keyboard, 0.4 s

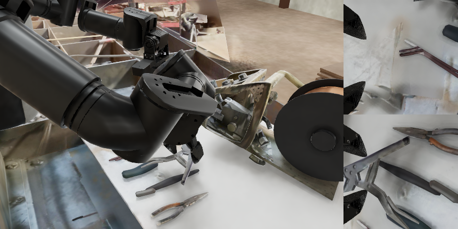R 42 587 714, 18 96 23, -81 1 58, 69. L -42 547 955, 1 100 -1, -89 2 46, 84. Camera 641, 0 52 86, 100 0 0

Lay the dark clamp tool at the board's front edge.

R> d12 r1 s58 e5 x41
